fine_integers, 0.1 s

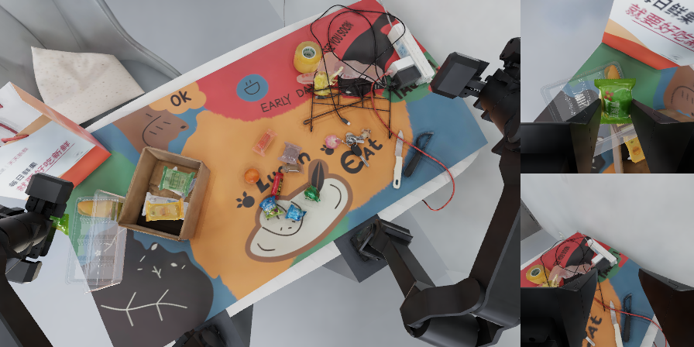R 194 -478 307, 49 -62 -61, -78 -62 0, 49. L 388 341 177, 30 8 -95, 64 -76 14, 30. Camera 153 1 751, 19 -11 -98, -50 -87 0
19430,-47814,30682,22640,-10920,11199,4882,38793,34070,17679,28713,10820,4915,2982

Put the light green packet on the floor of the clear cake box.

19413,-47838,30680,22631,-10935,11187,4946,36087,37341,9348,27774,14207,1583,2706
